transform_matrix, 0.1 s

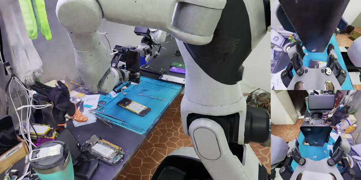R 315 33 209, 0 96 -26, 100 0 -1, 120. L 314 43 153, 1 -97 -24, -100 -1 0, 81. Camera -136 791 549, 44 -75 -49, -87 -50 0
right matrix: 0.005 1.000 0.000 0.315 0.262 -0.002 0.965 0.033 0.965 -0.005 -0.262 0.209; gripper: 0.120
left matrix: -0.001 -1.000 0.008 0.314 -0.244 -0.008 -0.970 0.043 0.970 -0.003 -0.244 0.153; gripper: 0.081

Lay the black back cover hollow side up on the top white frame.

right matrix: 0.005 1.000 0.000 0.315 0.261 -0.001 0.965 0.033 0.965 -0.005 -0.261 0.210; gripper: 0.117
left gripper: 0.065
